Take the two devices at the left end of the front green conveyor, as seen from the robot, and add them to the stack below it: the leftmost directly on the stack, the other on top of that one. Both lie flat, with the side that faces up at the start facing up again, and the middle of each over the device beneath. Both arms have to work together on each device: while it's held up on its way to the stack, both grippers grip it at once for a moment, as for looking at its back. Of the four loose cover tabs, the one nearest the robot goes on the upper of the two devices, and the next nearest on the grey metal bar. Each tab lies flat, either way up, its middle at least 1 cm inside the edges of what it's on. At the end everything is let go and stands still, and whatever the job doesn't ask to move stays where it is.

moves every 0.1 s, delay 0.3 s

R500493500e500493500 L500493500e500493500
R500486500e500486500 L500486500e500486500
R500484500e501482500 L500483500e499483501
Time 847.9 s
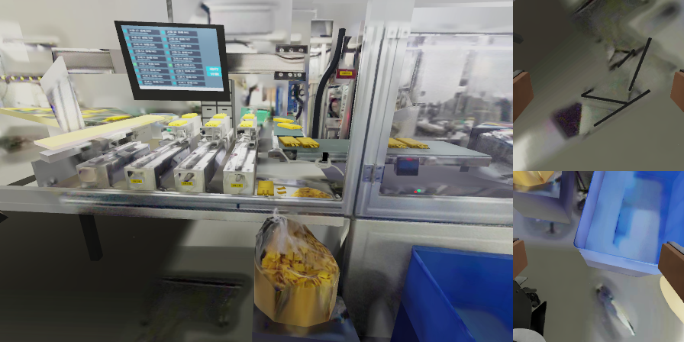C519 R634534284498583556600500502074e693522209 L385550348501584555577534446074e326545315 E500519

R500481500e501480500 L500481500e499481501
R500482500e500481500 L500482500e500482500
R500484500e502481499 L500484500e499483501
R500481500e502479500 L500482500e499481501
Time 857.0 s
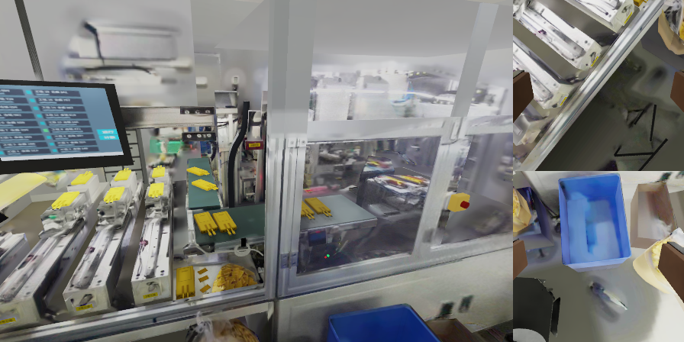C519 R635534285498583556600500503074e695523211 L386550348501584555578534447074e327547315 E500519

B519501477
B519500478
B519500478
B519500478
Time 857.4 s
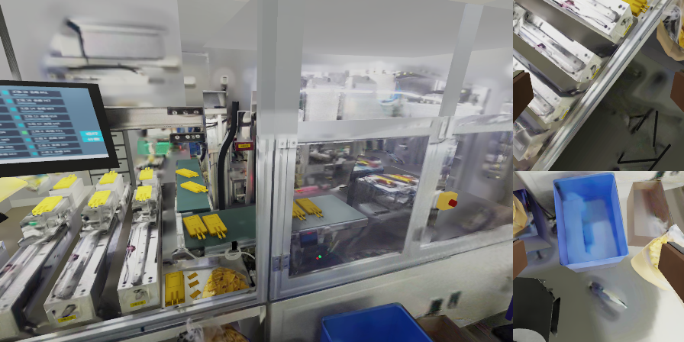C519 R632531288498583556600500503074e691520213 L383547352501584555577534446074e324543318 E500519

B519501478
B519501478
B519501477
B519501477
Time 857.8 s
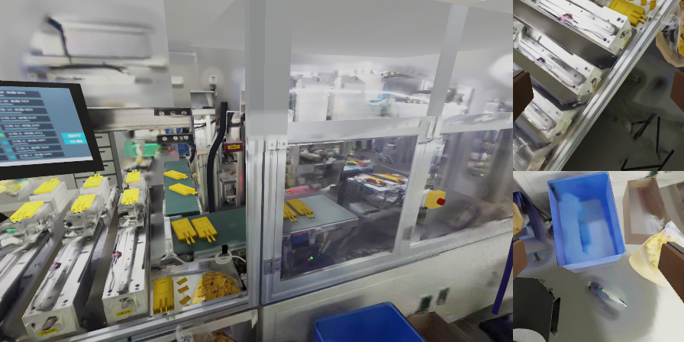C519 R634534284499583556600500502074e692523208 L385550350502584555577534446074e326546317 E500519

B519501477
B519501477
B520501478
B520501478
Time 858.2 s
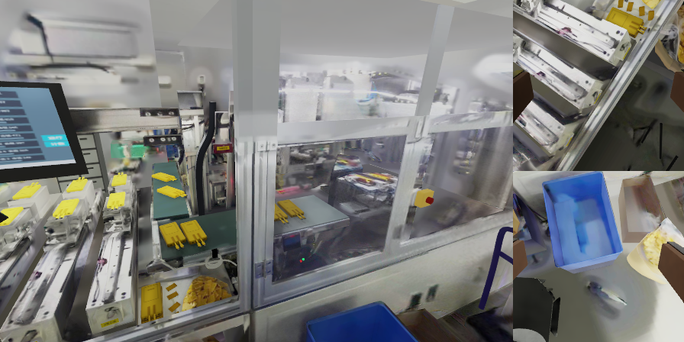C519 R630534289498583556600500503074e689523215 L381550352501584555577534447074e322546319 E500519

B520501478
B519501478
B519501478
B519501477
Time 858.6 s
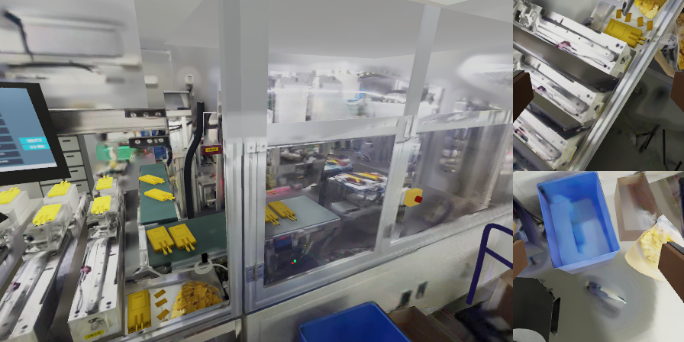C519 R634536283499583556600500502074e692525208 L385552349502584555577534446074e326548317 E500519

B519501477
B519501477
B519501477
B519501478
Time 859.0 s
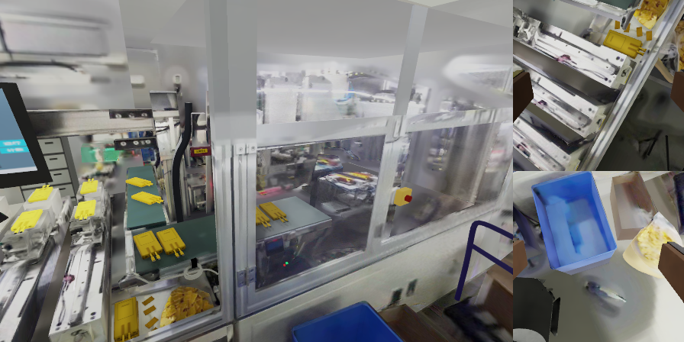C519 R635535285498583556600500503074e694525211 L386552349501584555577534446074e327548316 E500519

B519501478
B519501478
B519501478
B519501478
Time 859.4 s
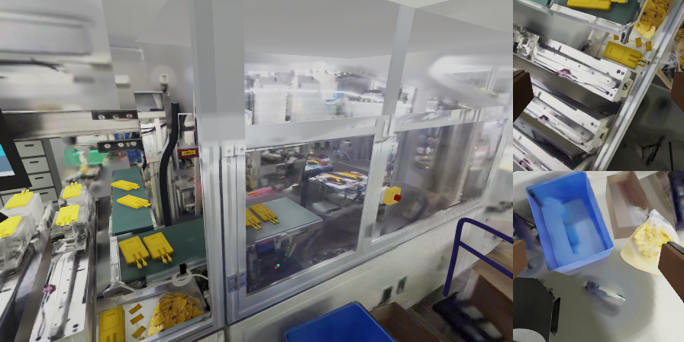C519 R634535285498583556600500503074e693524210 L385551349501584555577534446074e326548316 E500519

B515501483
B510501489
B506500493
hold
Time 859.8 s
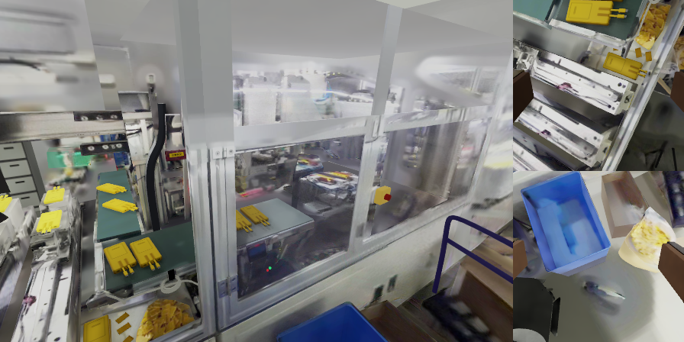C520 R633536282499583556600500502074e691525207 L384552348502584555577534446074e324548313 E500519

hold
hold
hold
hold
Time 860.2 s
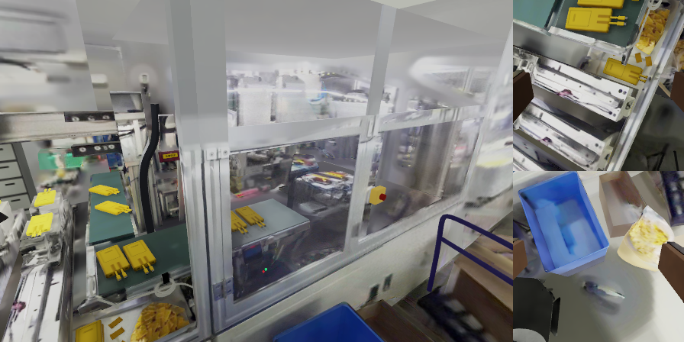C519 R634533286498583556600500503074e694523212 L384550348501584555578534447074e325546314 E502521

E660615
E660615
E615570
E545518
E508502
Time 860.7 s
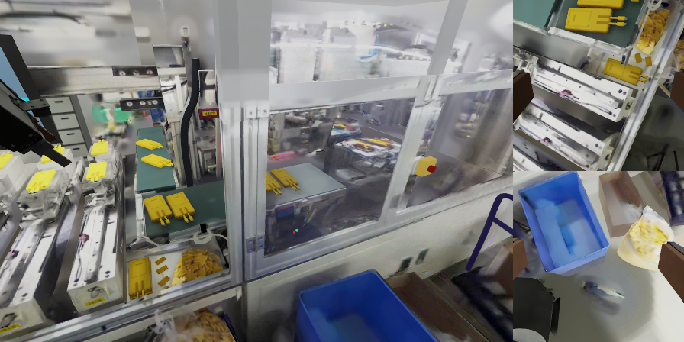C528 R637534260507583555599500487074e684523177 L401550360510584554568534435074e337547337 E515531

hold
hold
L501503501
L502507501499499500500
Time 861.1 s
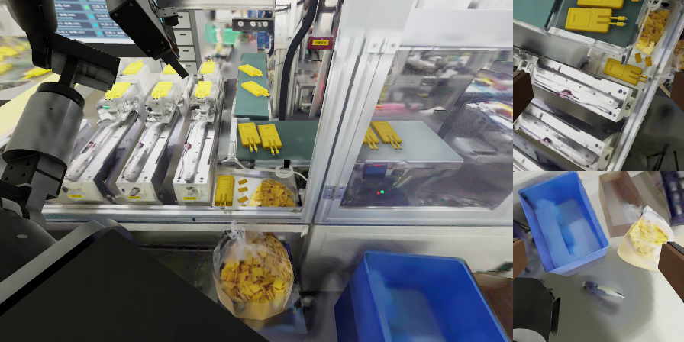C542 R635529202528583548586500449074e645518107 L458545389531584546537534413074e390542392 E532542

L503515500498498500500
L504521500497497499500
L507531501496496499500
L509538501495495499500
L509546501494494499500
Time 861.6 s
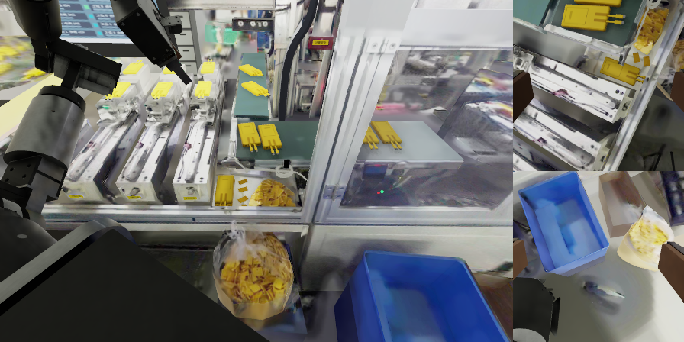C542 R635528202528583548586500449074e645518107 L459551389530585544540531414074e390546393 E532542

L510552501494494499500e504541504
L511555501493494499500e505544502
L512556500493494499500
L512556500493493499500
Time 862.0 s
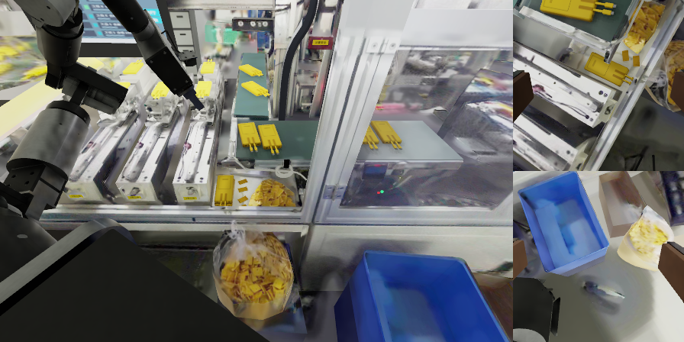C542 R635528202528583548586500449074e645518107 L465573390528588539549522416074e390561394 E532542

L512556500493493499500
L511555500493493499500
L512557499492494499500e498544489
L511556500493494499500
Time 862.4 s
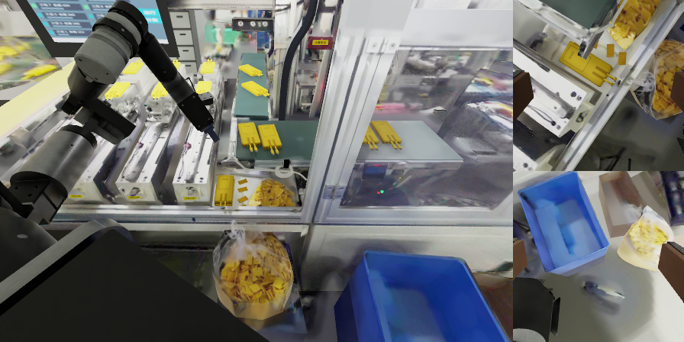C542 R635528202528583548586500449074e645518107 L469594390526590534557514419074e390577393 E532542

L510556501493493499500
L509556503496494497500
L507557505499496496500
L504557506503498494500e474543472
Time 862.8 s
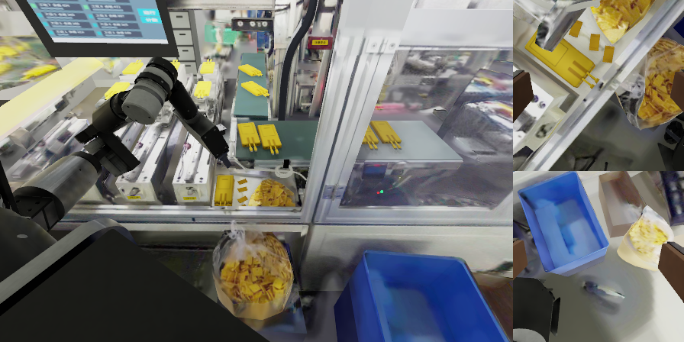C542 R635528202528583548586500449074e645518107 L475619390526593527565504424074e389597388 E532542

L504556509507499491500e469551462
L502550507507500493500
L501545507507500494500
L500535506505500495500
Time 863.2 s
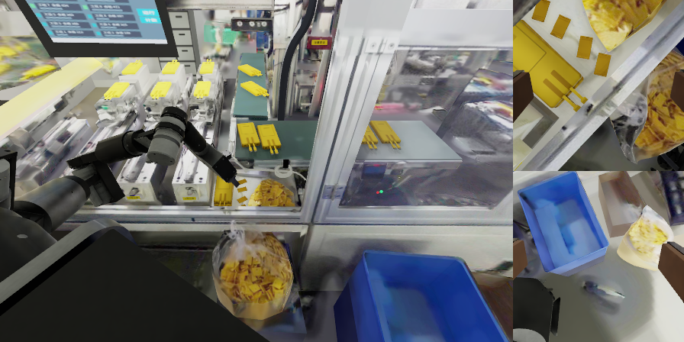C542 R635528202528583548586500449074e645518107 L479642394535588533568500427074e379613377 E532542

L499528503504500496500
L500518502503500498500e491516481
L499512501501500499500e498513486
L500505500
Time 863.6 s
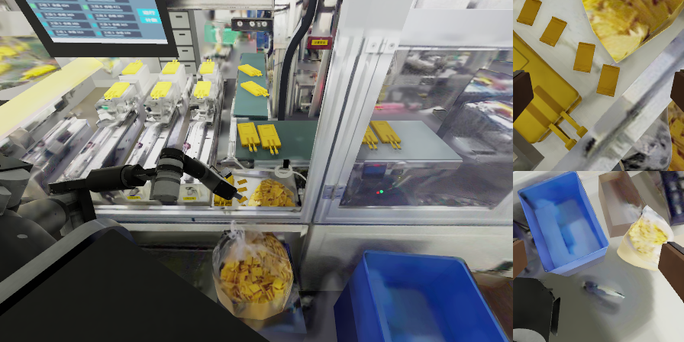C542 R635528202528583548586500449074e645518107 L480657397543580541568500427074e369624366 E532542

hold
hold
hold
L502502502500500501460
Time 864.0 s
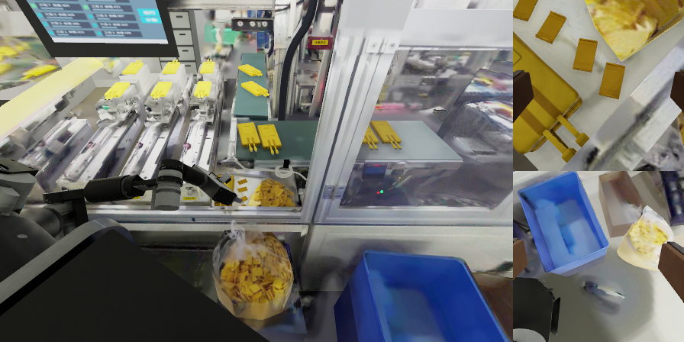C542 R635528202528583548586500449074e645518107 L480660397544580541568500427074e367627362 E532542

L504505503499500501460
L508510506499501500478
L510514509499501501491
L513519512499501502500e517509499
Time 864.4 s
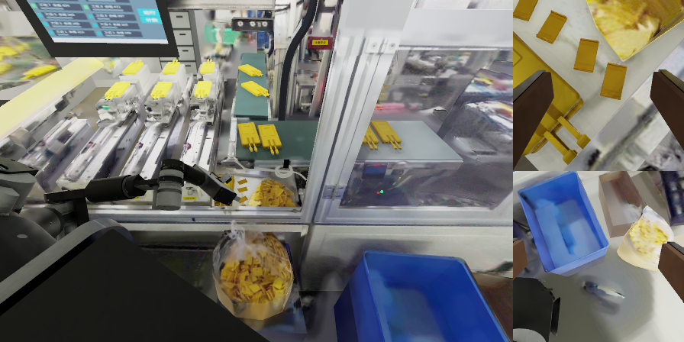C542 R635528202528583548586500449074e645518107 L481661398543580541568500427039e369628362 E532542

L517522514499501502500e520511499
L513521513498501502500
L508516514498501502500
L503514514498502502500
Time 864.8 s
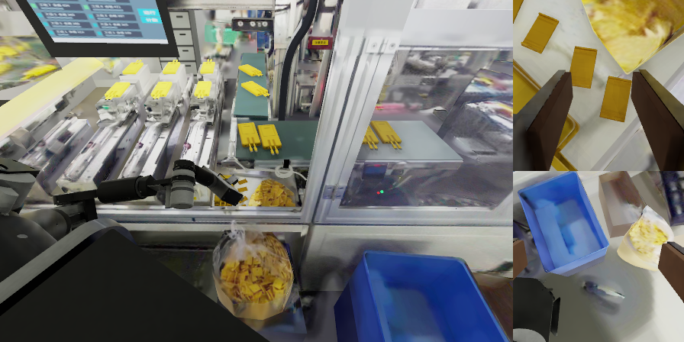C542 R635528202528583548586500449074e645518107 L487669403542582539567501426031e373630363 E532542

L500513515498503502500
L499509512
L500506508499501501500
L501505504
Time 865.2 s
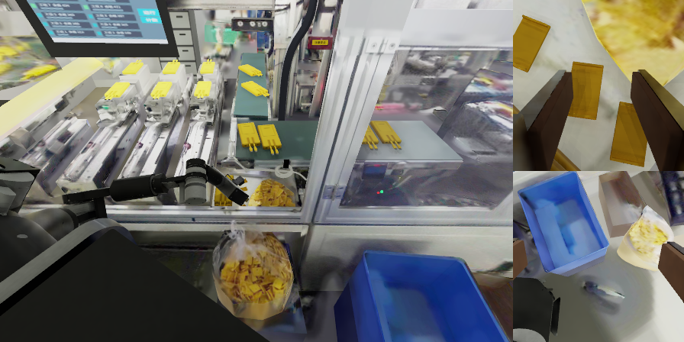C542 R635528202528583548586500449074e645518107 L489676409541584535565500424031e377630364 E532542

L501504502
L501504501
L501503500
hold
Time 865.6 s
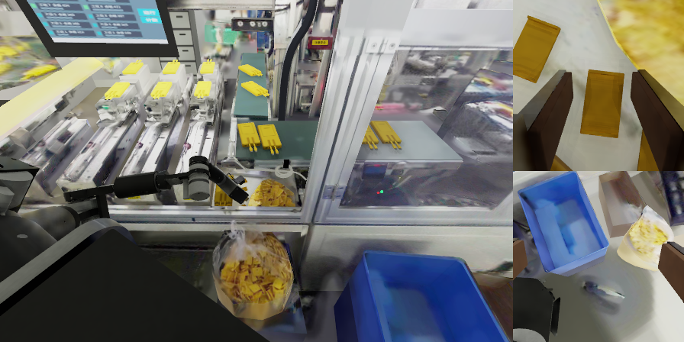C542 R635528202528583548586500449074e645518107 L489679412541585534564500423031e378629365 E532542

hold
hold
hold
L500501500
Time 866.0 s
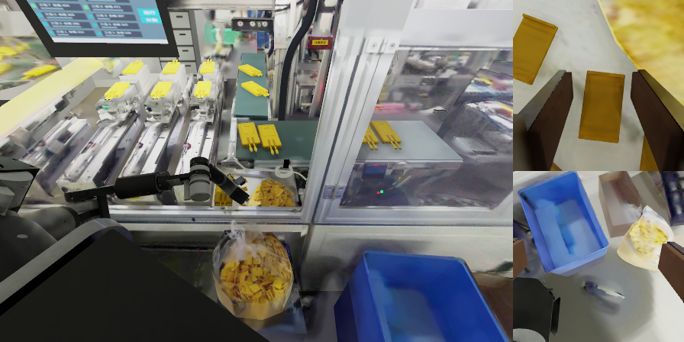C542 R635528202528583548586500449074e645518107 L489680412541585534564500423031e378630365 E532542

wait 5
L499500500500500500478
L499500500500500500478
L500500500500500500489
L500500500500500500489
L500500500500500500489
hold
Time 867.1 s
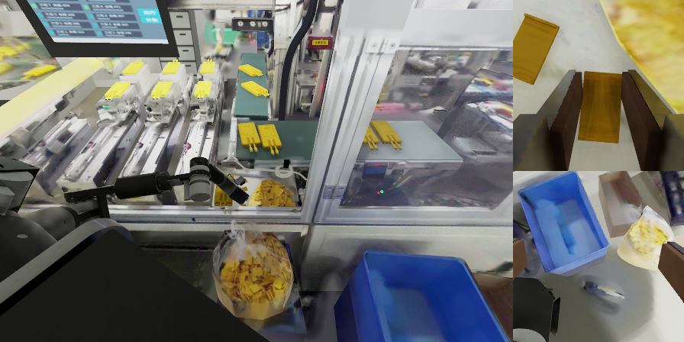C542 R635528202528583548586500449074e645518107 L489680412541585534564500423021e378630365 E532542

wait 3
L499497499
L498494498500499500490
L498492495501494500490
L498492493501490499490
L499493493500490498490
L499493493501490499490
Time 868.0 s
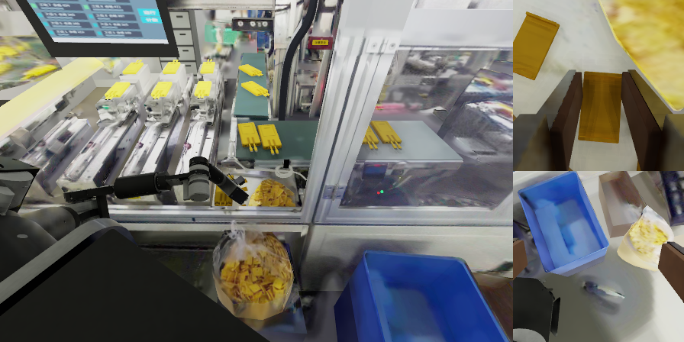C542 R635528202528583548586500449074e645518107 L488678411539585536567501426021e379630364 E532542

L500495496503491498490
L501497499504493497490
L500499500507490497490
L500499501510488496490
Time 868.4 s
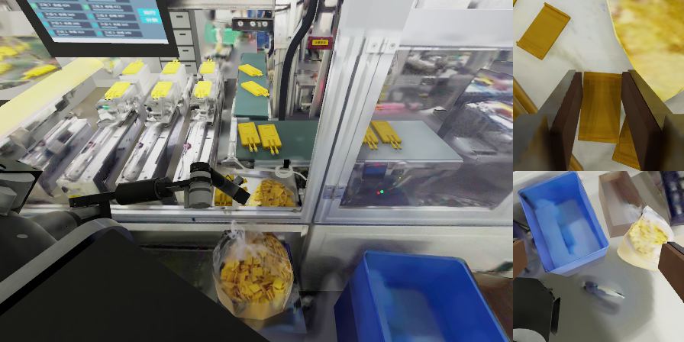C542 R635528202528583548586500449074e645518107 L488675409535583544578501437021e381634361 E532542

L500499500512486494490
L500498500513483493490
L500499499513484494490
L500499500512484494490
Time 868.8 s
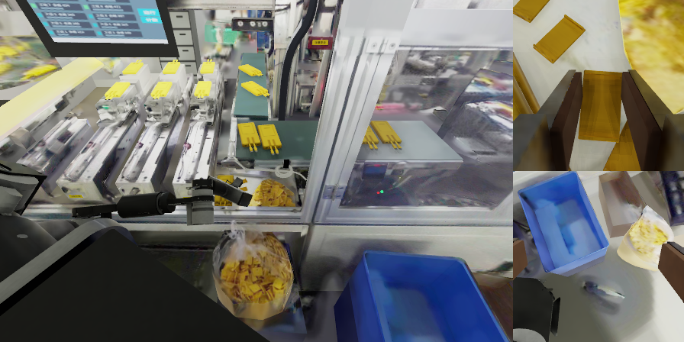C542 R635528202528583548586500449074e645518107 L487674410530572562588503453021e384640355 E532542

L500500500510487495490
L501500500508490496490
L500499504505493497490
L500499508504495499490
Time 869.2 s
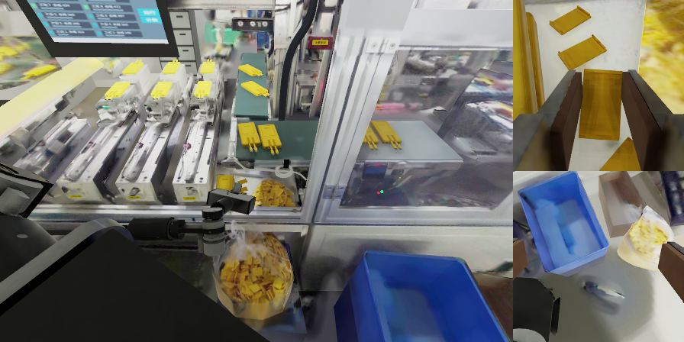C542 R635528202528583548586500449074e645518107 L487673410519556580597501476021e390648346 E532542

L500498519504495499490
L500498529503495499490
L498497540504493500490
L498496548506491499490
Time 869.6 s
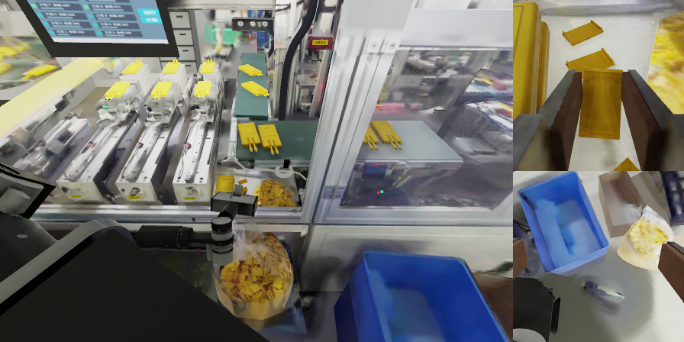C542 R635528202528583548586500449074e645518107 L487673415513550586599500485021e395649345 E532542

L499497547505493499490
L499499545503495500490
L499500541502497500490
L500500536
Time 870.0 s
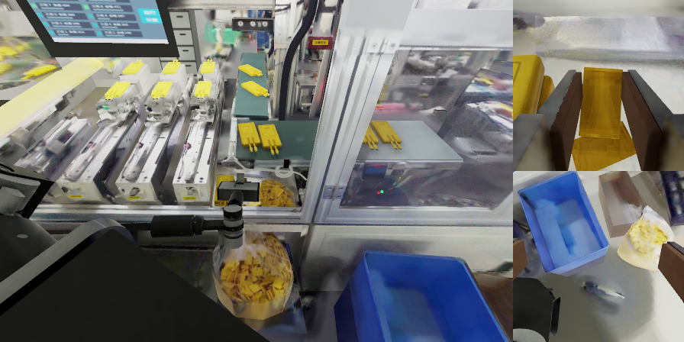C542 R635528202528583548586500449074e645518107 L487672436503543590600500497021e402646351 E532542

L499501527
L499501520
L500502513
L499503508
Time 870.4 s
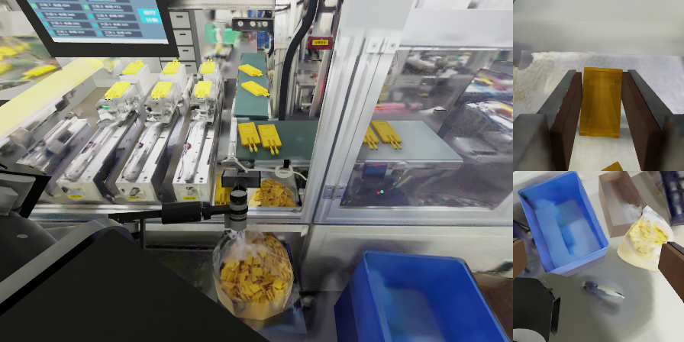C542 R635528202528583548586500449074e645518107 L487673449501542591600500498021e405643356 E532542

L499501504500500499514
L500499501500500499514
L500500500500499500505
hold
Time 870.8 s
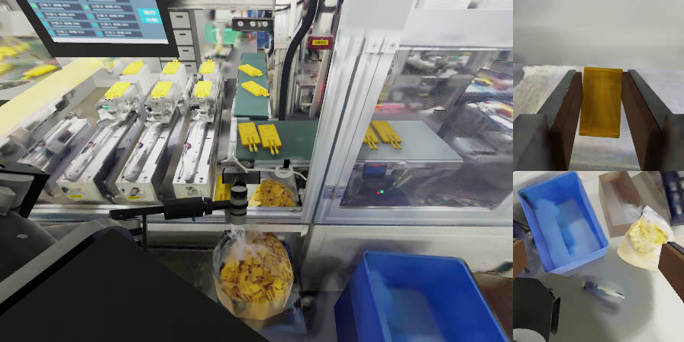C542 R635528202528583548586500449074e645518107 L487674453501542591600500498028e406641357 E532542

hold
hold
hold
hold
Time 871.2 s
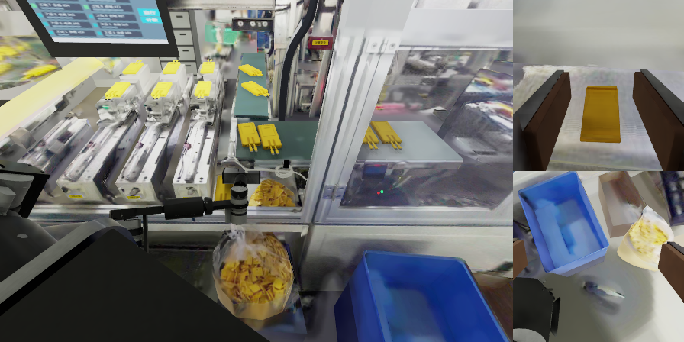C542 R635528202528583548586500449074e645518107 L487674453501542591600500499033e406641357 E532542

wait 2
R500502503500500501466 L500496497
R499503507500500501466 L500494495
R498506515500500502487 L501494487
R498509522501500503500 L501493479498500500500
R497513530501500504500 L501496468496500500500
R496516537500500505500e495481509 L501499460495500500500
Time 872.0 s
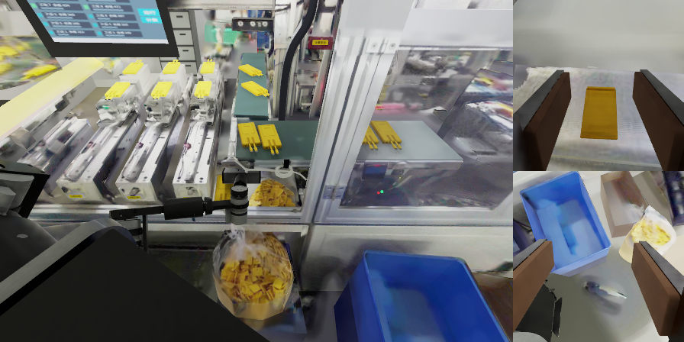C542 R634530205527583549586502449043e645516108 L487672450501542591600500500033e406642356 E532542

R495520544500501507500e494476514 L501501452493500500500
R495522549501501507500 L502502445492499500500
R495523550500500507500 L503501448493499500500
R495524550500500507500 L503499452494500500500
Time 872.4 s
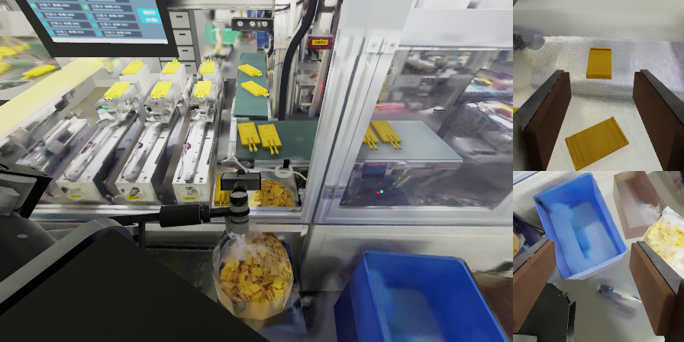C542 R632537222520584551585511449041e645509114 L487670433500549587600500500033e406646351 E532542

R493525550501501507500 L503490458492500500500e508503494
R491526549500500508500e497469536 L504482463490501500500e514499499
R488526548500500508500e495469539 L506471466488501499500
R486527548500501507500 L506463465486500499500
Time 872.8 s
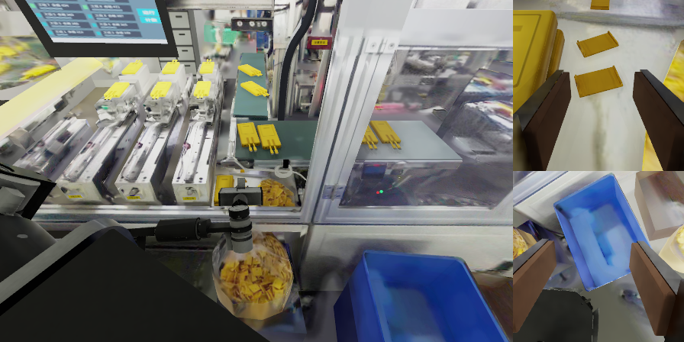C542 R629546246511584553583522449041e646498127 L487669411498559580600500503033e409649346 E532542

R482529546500500508500 L507455477490501499540
R479530544501500510500 L507450489493501499540
R476530542501500512500 L505445497493500499518
R474531540501500512500e498486549 L506441501494501499500
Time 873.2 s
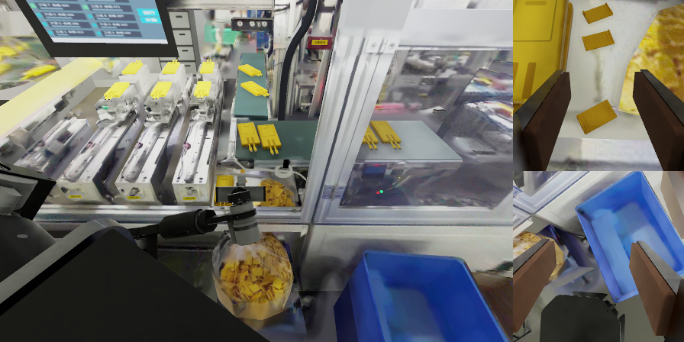C542 R623558267500584555580533450041e645487145 L488654398498573569600501502056e421646347 E532542

R471532538501500512500e493486550 L506442504495501499500
R470532535501500512500 L505446507495500499500
R467532533502501513500 L506458515496499499500
R465533531502501513500 L506469522497498499500
